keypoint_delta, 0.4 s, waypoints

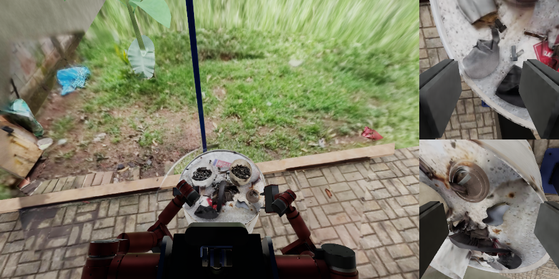R 287 1160 502, -27 92 30, -7 29 -95, 70. L -163 1152 540, 2 97 24, 100 -3 3, 46. Camera 1292, -3 75 66, 100 3 0

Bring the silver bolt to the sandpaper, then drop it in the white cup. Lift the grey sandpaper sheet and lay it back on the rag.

R433495526570535459499495461 L556513499497496509506497511
